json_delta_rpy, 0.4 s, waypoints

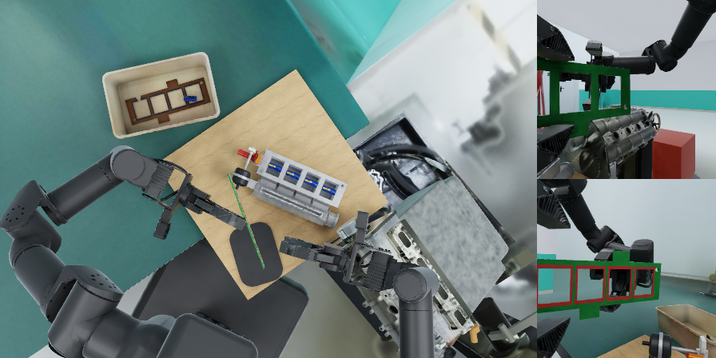R 285 -31 277, -27 96 -9, 8 -7 -99, 100. L 278 59 257, 4 -100 0, -1 0 -100, 78. Camera 356 33 1532, 4 3 -100, 50 -87 0

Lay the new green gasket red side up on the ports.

{"right": {"position": {"x": -7.3, "y": 1.3, "z": -0.6}, "rotation": {"roll": 0.2, "pitch": 0.5, "yaw": 1.9}, "grip": 0.93}, "left": {"position": {"x": 4.1, "y": -9.1, "z": 12.5}, "rotation": {"roll": -2.3, "pitch": -3.6, "yaw": -0.4}, "grip": 0.62}}
